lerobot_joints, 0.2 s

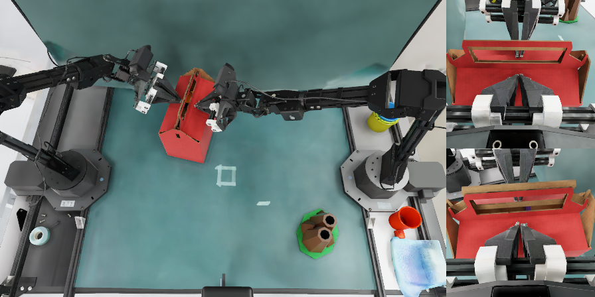R joints -17 12 18 1 -3 -1, 170 72 177, 26 86 -45, 96 -29 -1, 0. L joints 58 -7 40 -75 61 116, 188 144 184, -22 -86 -46, -97 24 0, 0. Camera -304 -1 906, 42 1 -91, 0 -100 -1
{"right_j1.pos": -17.4, "right_j2.pos": 12.3, "right_j3.pos": 17.8, "right_j4.pos": 0.6, "right_j5.pos": -3.5, "right_j6.pos": -1.0, "right_grip.pos": 0, "left_j1.pos": 58.2, "left_j2.pos": -6.6, "left_j3.pos": 40.4, "left_j4.pos": -75.1, "left_j5.pos": 61.3, "left_j6.pos": 115.7, "left_grip.pos": 0}

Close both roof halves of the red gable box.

{"right_j1.pos": -17.4, "right_j2.pos": 12.3, "right_j3.pos": 17.8, "right_j4.pos": 0.6, "right_j5.pos": -3.4, "right_j6.pos": -1.0, "right_grip.pos": 0, "left_j1.pos": 58.2, "left_j2.pos": -6.6, "left_j3.pos": 40.4, "left_j4.pos": -75.1, "left_j5.pos": 61.3, "left_j6.pos": 115.7, "left_grip.pos": 0}
